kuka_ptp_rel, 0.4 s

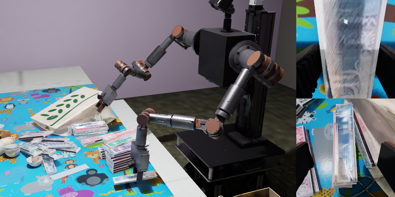R joints -55 69 66 -92 9 84 40, 643 -282 166, 64 -7 -77, -10 -99 1, 66. L joints -127 -73 132 -69 -33 84 -41, 599 337 47, 10 0 -100, -3 -100 0, 50. Camera 1034 1674 946, -32 -88 -34, -94 34 0

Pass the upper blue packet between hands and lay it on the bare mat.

R: PTP_REL {A1 -2.75, A2 0.24, A3 -0.90, A4 0.90, A5 -1.04, A6 -3.49, A7 0.95}
R: GRIP(66.6)
L: PTP_REL {A1 0.75, A2 -0.83, A3 0.18, A4 2.66, A5 0.78, A6 -2.65, A7 0.75}
L: GRIP(43.5)
